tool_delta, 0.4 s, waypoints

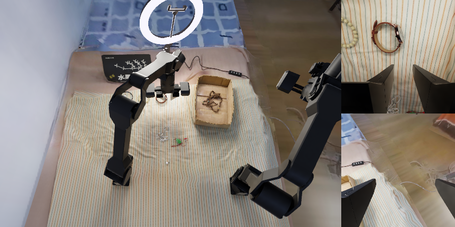R 455 530 377, 40 69 60, 84 -3 -54, 86. L -2 767 492, 0 100 1, 100 0 7, 27. Camera 831, 1 88 48, 100 -2 0

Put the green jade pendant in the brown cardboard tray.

R500500500 L374546511499499446501
